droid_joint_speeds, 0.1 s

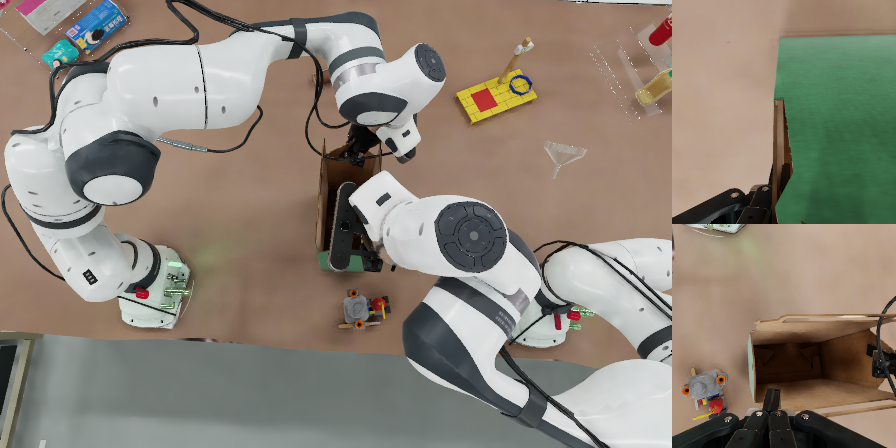R joints 9 -58 56 -122 42 103 -33, 31 -27 417, 24 22 -95, 97 -6 23, 0. L joints -49 25 -22 -88 15 90 18, 264 12 255, -3 36 -93, -100 2 3, 4. Camera -145 23 1114, 26 0 -96, 5 -100 1

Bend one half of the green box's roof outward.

[0.06, -0.01, -0.03, -0.04, -0.03, 0.03, 0.02, 1.00, 0.00, 0.00, 0.00, 0.00, 0.00, 0.00, 0.00, 1.00]
